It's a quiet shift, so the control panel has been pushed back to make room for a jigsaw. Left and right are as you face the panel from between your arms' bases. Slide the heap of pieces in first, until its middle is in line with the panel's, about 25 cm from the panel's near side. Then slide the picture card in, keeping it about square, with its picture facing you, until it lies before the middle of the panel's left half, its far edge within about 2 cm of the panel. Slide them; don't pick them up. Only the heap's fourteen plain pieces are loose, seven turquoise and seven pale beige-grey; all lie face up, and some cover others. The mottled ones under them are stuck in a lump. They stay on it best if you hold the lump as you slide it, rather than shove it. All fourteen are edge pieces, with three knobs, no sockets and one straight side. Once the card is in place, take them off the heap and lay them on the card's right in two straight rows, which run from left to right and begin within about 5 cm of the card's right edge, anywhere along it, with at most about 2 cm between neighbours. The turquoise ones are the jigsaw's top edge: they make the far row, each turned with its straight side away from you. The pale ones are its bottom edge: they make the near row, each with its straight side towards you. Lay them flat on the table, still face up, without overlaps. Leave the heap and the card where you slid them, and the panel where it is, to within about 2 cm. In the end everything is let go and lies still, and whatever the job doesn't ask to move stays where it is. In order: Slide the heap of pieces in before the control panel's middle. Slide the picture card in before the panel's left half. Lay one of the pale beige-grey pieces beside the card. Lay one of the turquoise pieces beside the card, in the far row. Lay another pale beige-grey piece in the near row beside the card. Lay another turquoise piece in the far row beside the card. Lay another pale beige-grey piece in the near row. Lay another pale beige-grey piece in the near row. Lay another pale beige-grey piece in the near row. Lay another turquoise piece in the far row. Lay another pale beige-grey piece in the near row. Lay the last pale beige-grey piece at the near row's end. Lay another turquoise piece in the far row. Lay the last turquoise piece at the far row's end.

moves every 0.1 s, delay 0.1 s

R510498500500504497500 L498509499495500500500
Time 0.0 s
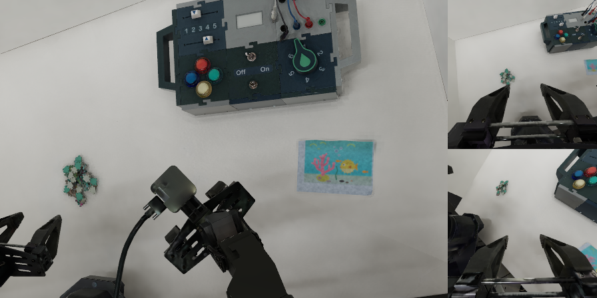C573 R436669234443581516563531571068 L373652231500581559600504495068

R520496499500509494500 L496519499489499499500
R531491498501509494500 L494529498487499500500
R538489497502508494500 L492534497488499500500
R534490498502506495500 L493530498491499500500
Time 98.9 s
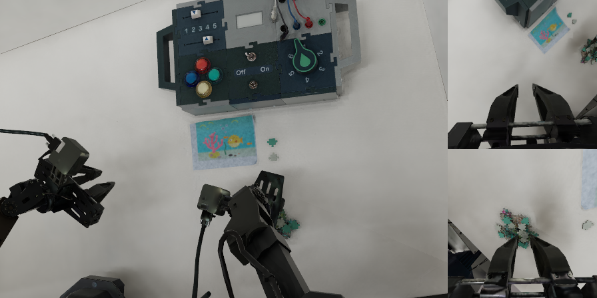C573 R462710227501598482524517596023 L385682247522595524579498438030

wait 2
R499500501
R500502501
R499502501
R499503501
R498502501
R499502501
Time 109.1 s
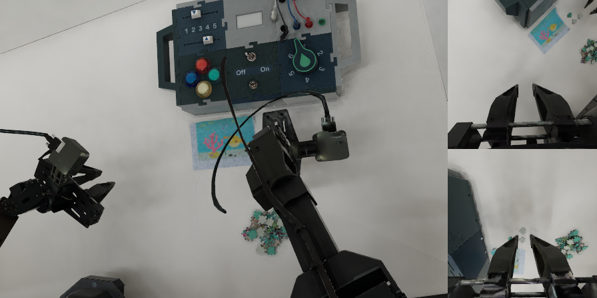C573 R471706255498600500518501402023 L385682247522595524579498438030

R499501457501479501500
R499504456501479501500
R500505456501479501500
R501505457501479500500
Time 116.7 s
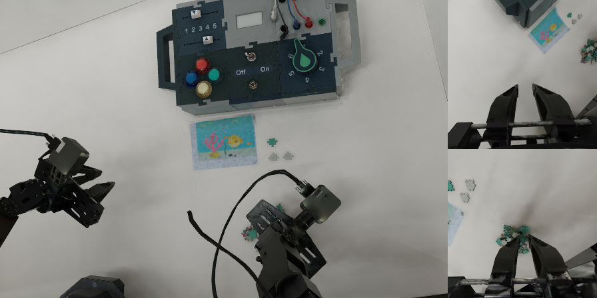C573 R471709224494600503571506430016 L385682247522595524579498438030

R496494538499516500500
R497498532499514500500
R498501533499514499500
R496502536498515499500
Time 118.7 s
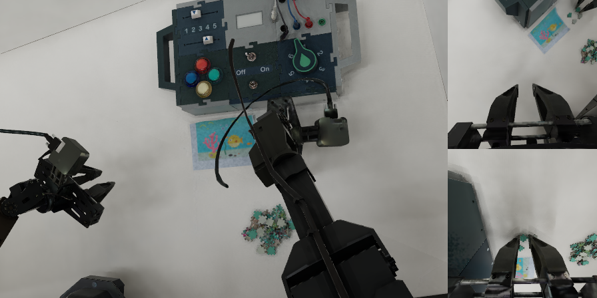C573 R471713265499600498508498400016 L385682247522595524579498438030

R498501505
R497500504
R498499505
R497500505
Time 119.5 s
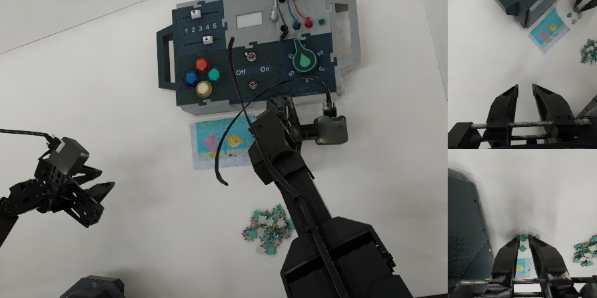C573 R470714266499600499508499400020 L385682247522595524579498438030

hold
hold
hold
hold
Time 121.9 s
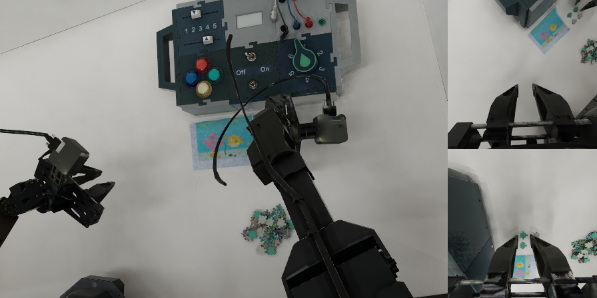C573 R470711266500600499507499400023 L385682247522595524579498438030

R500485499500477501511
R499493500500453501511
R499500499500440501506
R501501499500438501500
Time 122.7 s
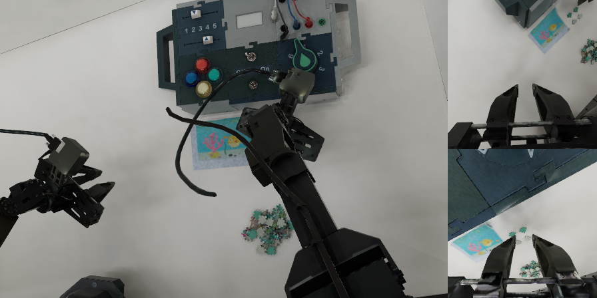C573 R470707267500600498598500481033 L385682247522595524579498438030

R498502492499453501494
R497502483498468500494
R494502472497476500500
R492501466497476500500
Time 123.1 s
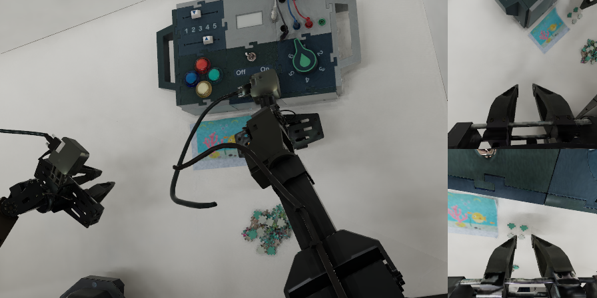C573 R470707264500600497597500526028 L385682247522595524579498438030

R491502464497476500500
R491501465497477500500
R492502464496477501500
R494502464496477501500
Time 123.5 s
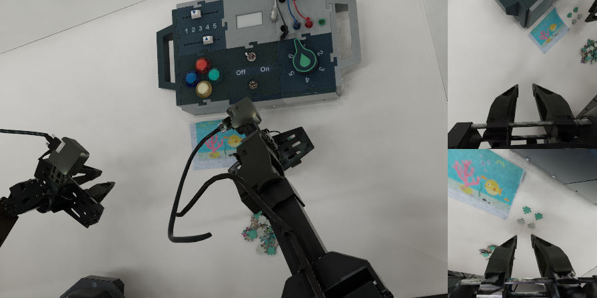C573 R466707253502600494585502553028 L385682247522595524579498438030

R494503464496477501500
R494503463496477501500
R494503463496477501500
R494503465496479501500
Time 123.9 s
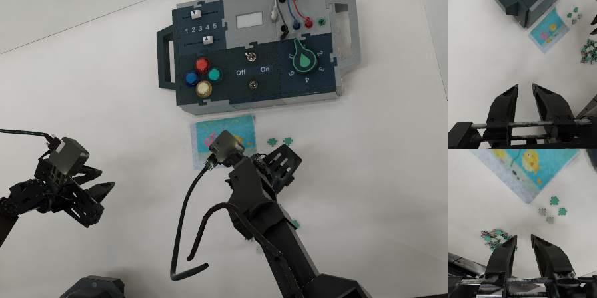C573 R463706240502600491563506577028 L385682247522595524579498438030

R496504474497486500500
R498504478497488500500
R499505480497489501500
R499505480497489501500
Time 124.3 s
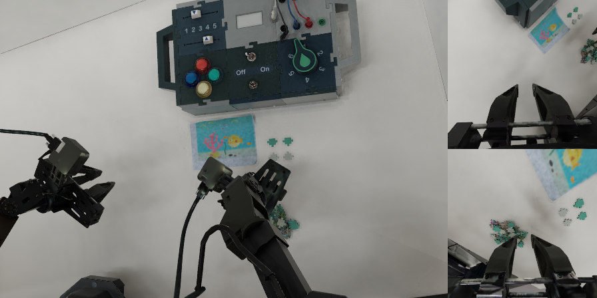C573 R461707233503599488549509587028 L385682247522595524579498438030

R499505482498491500500
R499504485498493500500
R500506487498493500500
R501508490498494500500
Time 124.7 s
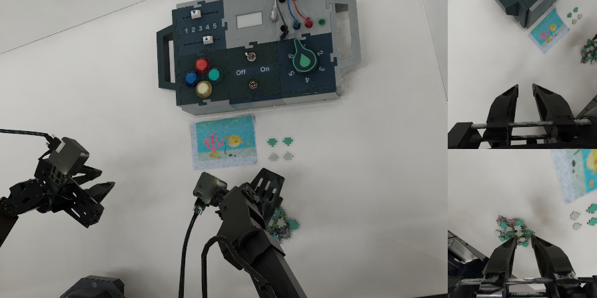C573 R460707229503599488540510591028 L385682247522595524579498438030

R502511489498494499500
R502512489498494499500
R502512490498495499500
R504511490497497498500
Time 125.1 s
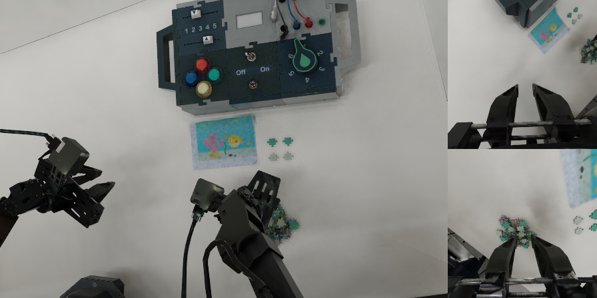C573 R459708228502599488534510593028 L385682247522595524579498438030

R505510491497499498500
R505509491497500498500
R505508493
R505509493498499498500
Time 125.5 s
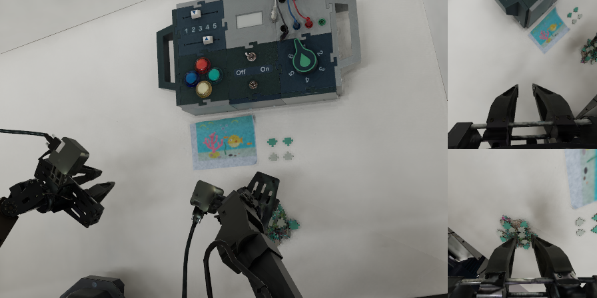C573 R460709228503599487534511593028 L385682247522595524579498438030

R504507495
R502504497
R501502497
R501501498
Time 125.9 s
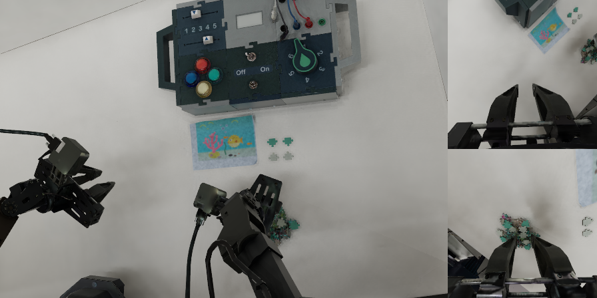C573 R460710226504599486533512594028 L385682247522595524579498438030

hold
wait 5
R498499501502509499507
R495498502503517498507
R493498502504521497505
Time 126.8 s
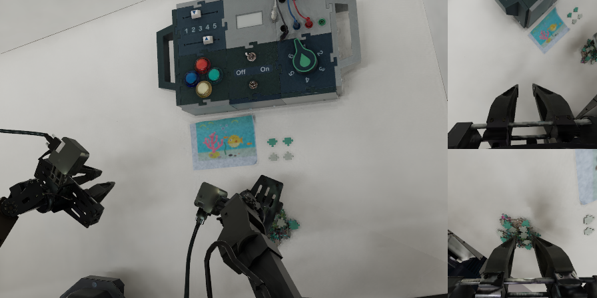C573 R460710226504599487543510590034 L385682247522595524579498438030

R492498503505521497500
R490498504506522498492
R490499505506522499492
R491500505505519499495
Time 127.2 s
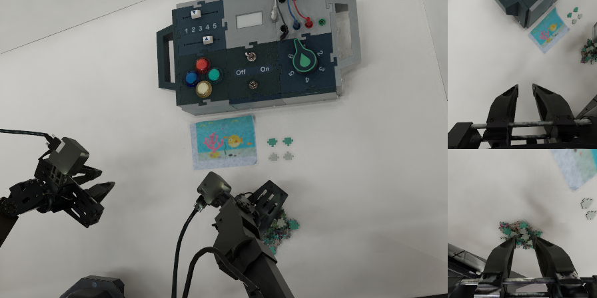C573 R459710226505599490567504574028 L385682247522595524579498438030

R490500505505516499500
R492500505503509500500
R494499504502503501500
R496499504
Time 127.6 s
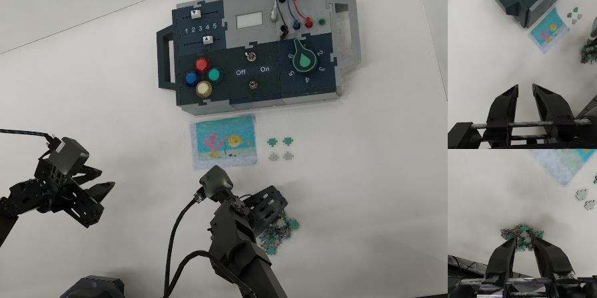C573 R457711227505600492576501565027 L385682247522595524579498438030

R497499503
R497498504
R497498504
R498499503
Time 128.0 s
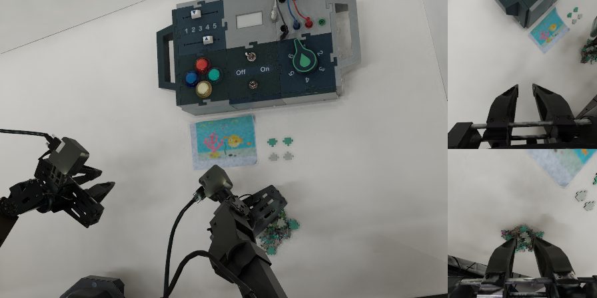C573 R456711227504600493576501565027 L385682247522595524579498438030

R498499502
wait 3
R500501502
R501502503
R502504503
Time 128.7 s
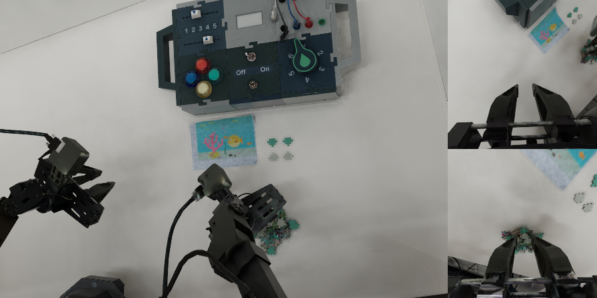C573 R456711228504600494576501565027 L385682247522595524579498438030

R502503502
R502503502
R501502502
R502502502
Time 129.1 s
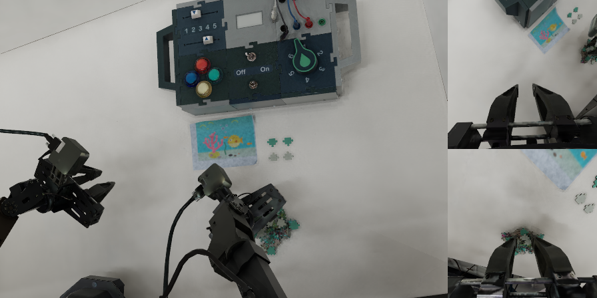C573 R456712228504600494576501565027 L385682247522595524579498438030

R501502502
R501501502
R502501502
R501500502
R502501502
R501500502
R501500501
hold
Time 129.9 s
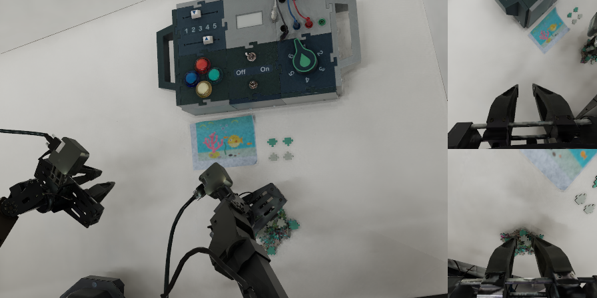C573 R456712228504600494576501565027 L385682247522595524579498438030

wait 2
R500499500
R501498499
R500495500
R500493500
R499493501
R498493501
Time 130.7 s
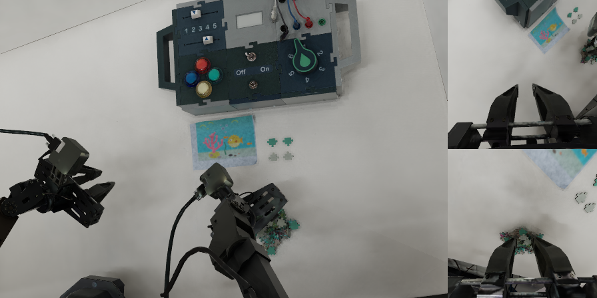C573 R457712228505600493576501565027 L385682247522595524579498438030

R498494502
R497494502
R498495502
R498494502
R499496501
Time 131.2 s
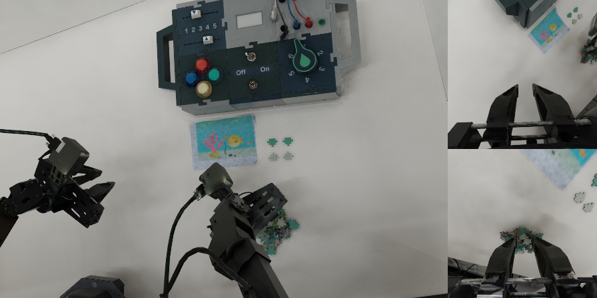C573 R456711228504600493576501565027 L385682247522595524579498438030

R499498501
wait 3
R500501498
R500503498
R500504498
R501505498
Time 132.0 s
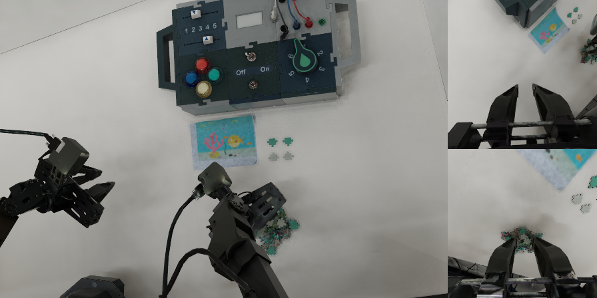C573 R456710228503600494576501565027 L385682247522595524579498438030

R501505497
R502506497
R502506497
R503507496
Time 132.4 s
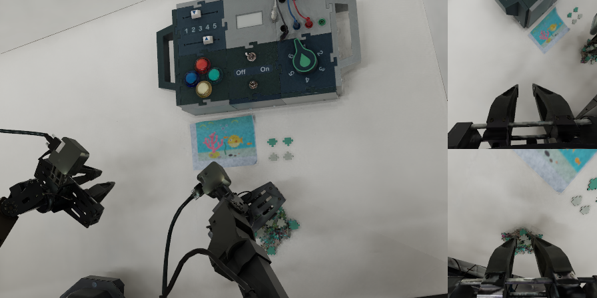C573 R456710229503600495576501565027 L385682247522595524579498438030

R502506496
R503507496
R503506496
R503506496
R503505497
R502503497
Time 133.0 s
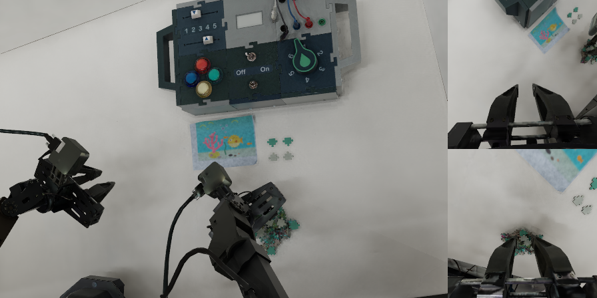C573 R456711228503600494576501565027 L385682247522595524579498438030

R501502498
R501502498
hold
hold
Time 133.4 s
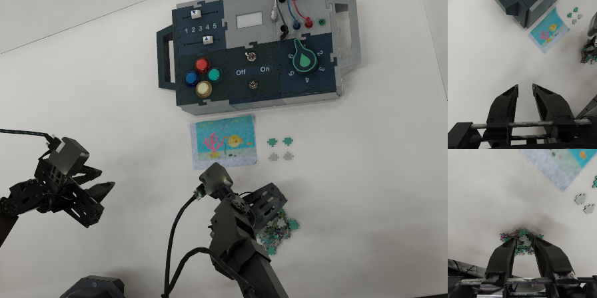C573 R456712228504600494576501565027 L385682247522595524579498438030

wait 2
R499500499500500500488
R500500499500500500488
R500500500500500500493
R499499501500500500495
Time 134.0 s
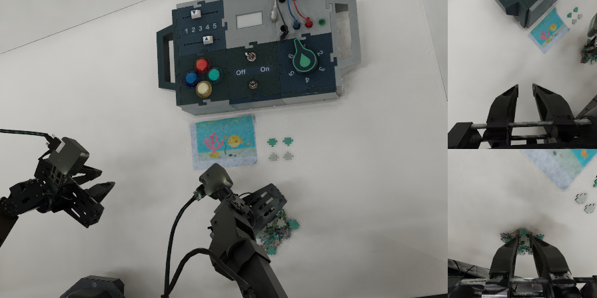C573 R456712228504600494576501565020 L385682247522595524579498438030

R500500500500500499495
R500500501500500500495
R499498500500500500505
R499497500
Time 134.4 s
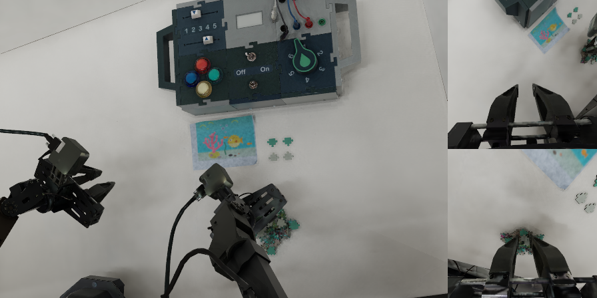C573 R456712228504600494576501564020 L385682247522595524579498438030

R500495501
R500493501
R498493502
R498493502
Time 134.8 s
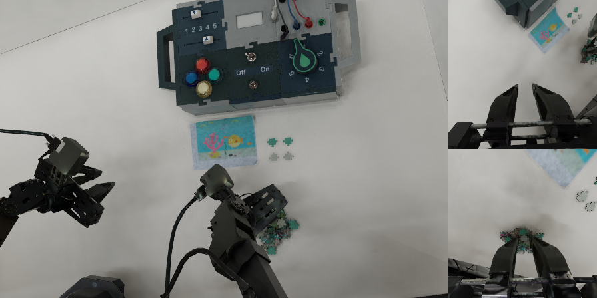C573 R457712227505600493576501564020 L385682247522595524579498438030

R497493503
R497494503
R497495503
R497495503
R498496502
R498497502
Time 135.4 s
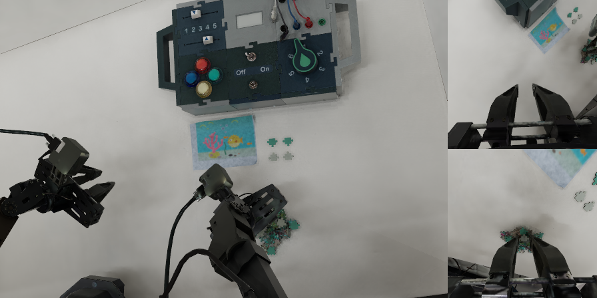C573 R457711227505600493576501564020 L385682247522595524579498438030

hold
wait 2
R502492506501504500500
R506487512502507500500
R514490523502512500500
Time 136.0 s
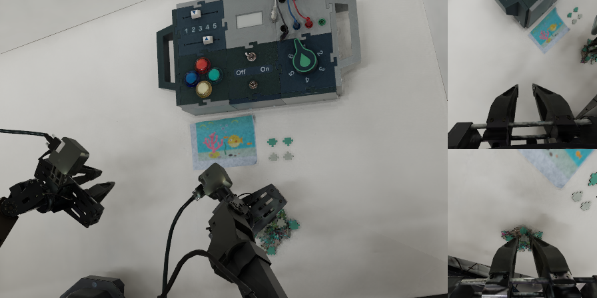C573 R457709228504600494578501563020 L385682247522595524579498438030

R521495533502516500500
R520498532502515500500
R520500532502514500500
R520501534503514501500
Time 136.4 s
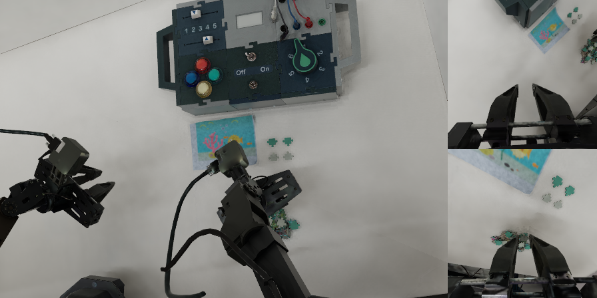C573 R463707237504600495587499550020 L385682247522595524579498438030

R522503533502514500500
R523504535502515500500
R524506535502516500500
R522507530501515499500
